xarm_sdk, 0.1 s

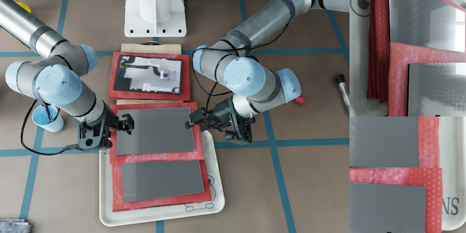R 569 -122 67, -1 25 -97, 1 -97 -25, 66. L 562 115 77, 1 -64 -77, 3 -77 64, 61. Camera 850 2 799, -41 7 -91, 6 100 5
right.set_servo_cartesian([568.8, -122.3, 67.0, -165.3, 0.4, 0.8])
right.set_gripper_position(639)
left.set_servo_cartesian([562.2, 115.2, 77.2, 140.4, 0.3, 1.6])
left.set_gripper_position(590)

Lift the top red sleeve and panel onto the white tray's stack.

right.set_servo_cartesian([593.7, -117.6, 70.0, -164.9, -0.1, 1.7])
right.set_gripper_position(634)
left.set_servo_cartesian([587.1, 115.0, 80.2, 140.2, -0.2, 1.6])
left.set_gripper_position(582)
